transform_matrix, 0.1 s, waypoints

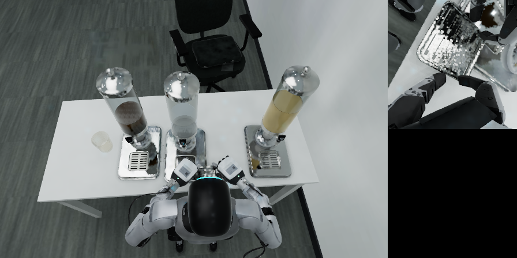R 236 -69 59, 23 40 -89, 75 52 42, 19, tips 11 115 167, 7 154 174, -1 112 104, -22 117 102, -41 127 102. L 237 31 48, 17 -41 -89, 71 -58 40, 19, tips 13 115 161, 20 156 174, 17 112 102, 38 117 97, 57 126 94. Camera -125 38 1145, 48 0 -87, -1 -100 0
right matrix: -0.627 0.746 0.225 0.236 0.757 0.515 0.402 -0.069 0.184 0.423 -0.887 0.059; gripper: 0.019; thumb: 0.011 0.115 0.167; index: 0.007 0.154 0.174; middle: -0.001 0.112 0.104; ring: -0.022 0.117 0.102; little: -0.041 0.127 0.102
left matrix: 0.684 0.710 0.169 0.237 0.703 -0.578 -0.414 0.031 -0.196 0.401 -0.895 0.048; gripper: 0.019; thumb: 0.013 0.115 0.161; index: 0.020 0.156 0.174; middle: 0.017 0.112 0.102; ring: 0.038 0.117 0.097; little: 0.057 0.126 0.094

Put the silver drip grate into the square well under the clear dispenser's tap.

right matrix: -0.698 0.691 0.187 0.227 0.689 0.578 0.437 -0.019 0.194 0.434 -0.880 0.069; gripper: 0.016; thumb: 0.011 0.114 0.167
left matrix: 0.666 0.715 0.215 0.237 0.720 -0.539 -0.438 0.051 -0.198 0.446 -0.873 0.058; gripper: 0.016; thumb: 0.013 0.114 0.161
